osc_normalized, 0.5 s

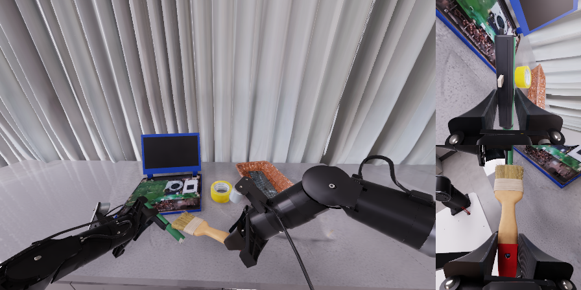R 184 -47 170, 10 67 -74, 85 -44 -28, 27. L 281 191 123, 80 -35 -48, 31 -44 84, 23. Camera 1 -14 472, 93 -1 -37, -2 -100 0

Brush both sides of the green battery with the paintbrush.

[0.069, 0.160, -0.121, -0.055, 0.084, 0.082, 1.00, 0.000, 0.000, 0.000, 0.000, 0.000, 0.000, 1.00]
